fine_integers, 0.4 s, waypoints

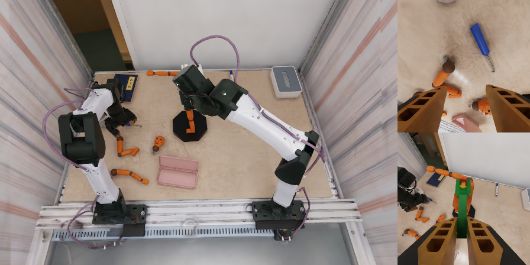R 320 16 344, 74 21 -64, 27 -96 0, 14. L 350 318 76, -1 0 -100, 74 -67 -1, 65. Camera -171 4 939, 50 -1 -87, -2 -100 0
31958,1630,34404,-27213,-3819,-12656,1363,35005,31817,7606,-28624,-12756,190,6468

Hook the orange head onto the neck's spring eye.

31958,1629,34410,-27201,-3814,-12668,0,32045,25448,8290,-31299,-4217,-539,6536
